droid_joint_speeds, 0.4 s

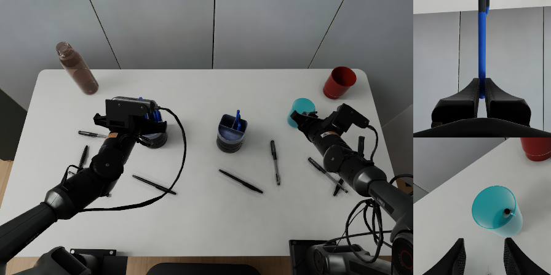R joints 4 83 -30 22 -9 13, 358 -307 163, 76 -3 -65, -38 -83 -41, 34. L joints -34 77 -41 -76 -25 63, 364 141 263, 90 -17 -41, 18 98 -2, 6. Camera 11 -8 863, 40 -1 -92, -3 -100 0

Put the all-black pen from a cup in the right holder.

[-0.07, 0.04, 0.19, -0.33, -0.43, -0.02, 0.66, -0.05, 0.18, -0.08, 0.11, -0.13, -0.14, 1.00]
